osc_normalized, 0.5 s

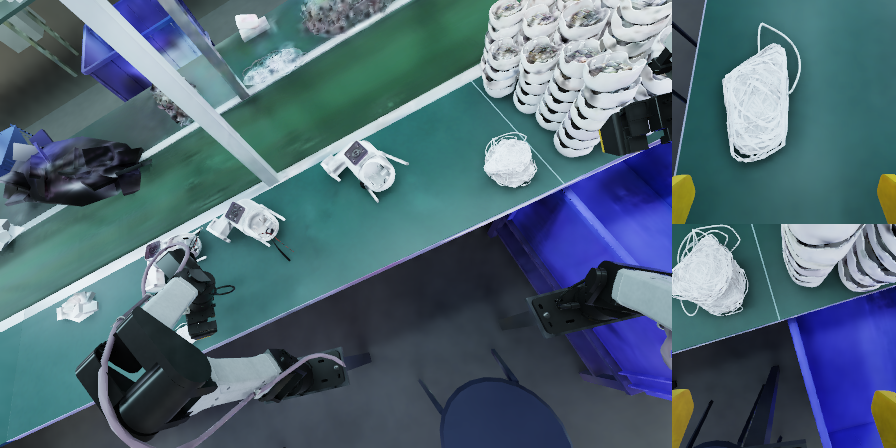R 209 -403 248, 38 -6 -92, -15 -99 0, 93. L 208 558 60, -10 67 -74, 99 17 2, 93. Camera 6 6 719, 43 18 -89, -22 -93 -29

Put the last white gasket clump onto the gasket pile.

[0.000, 0.000, 0.000, 0.000, 0.000, 0.000, -1.00, -0.012, 0.090, -0.010, 0.054, -0.029, 0.048, -1.00]
